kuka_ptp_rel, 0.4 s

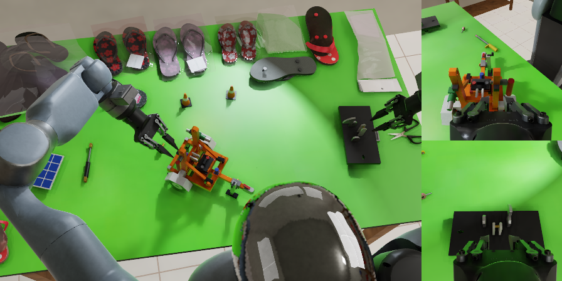R joints -142 -24 74 55 51 22 -66, 466 -490 84, 10 49 -87, 98 -19 0, 34. L joints -39 -58 102 -62 -63 -31 79, 459 115 150, -44 -55 -71, -78 62 0, 25. Camera -38 104 1206, 43 -8 -90, -18 -98 0

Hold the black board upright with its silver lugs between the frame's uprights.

R: PTP_REL {A1 -4.17, A2 -2.38, A3 -0.09, A4 0.01, A5 0.93, A6 0.53, A7 4.44}
L: GRIP(24.8)
